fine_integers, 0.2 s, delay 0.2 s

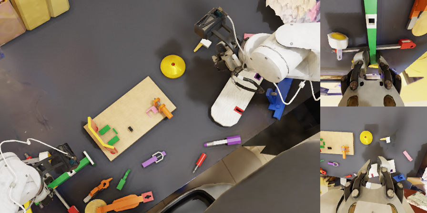R 422 -280 177, 49 9 -87, 17 -99 -1, 17. L 409 279 32, -3 1 -100, -100 -6 3, 16. Camera 208 46 1001, 22 -15 -96, -56 -83 0
42156,-28022,17675,-29775,-2518,-7926,1688,40898,27890,3235,22790,-21445,-399,1623

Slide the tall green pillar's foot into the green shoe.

42164,-28008,17669,-29776,-2522,-7925,1720,40747,27866,4208,22778,-21443,-411,0
